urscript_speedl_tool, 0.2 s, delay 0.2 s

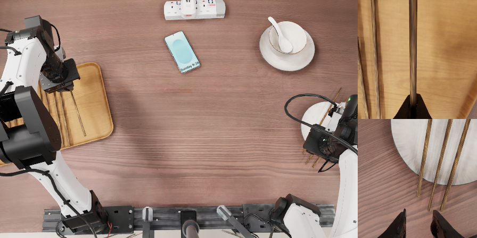R 352 775 170, 9 98 19, 89 1 -46, 20. L -333 828 360, 2 100 -2, 93 -1 38, 4. Camera 889, -1 95 30, 100 1 0

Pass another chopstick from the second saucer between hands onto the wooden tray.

speedl(in_tool([0.006, 0.071, 0.038, -0.06, -0.05, 0.29]), a=5) # right
rq_move(204) # right
speedl(in_tool([0.013, -0.033, 0.053, -0.01, 0.00, 0.05]), a=5) # left
rq_move(255) # left
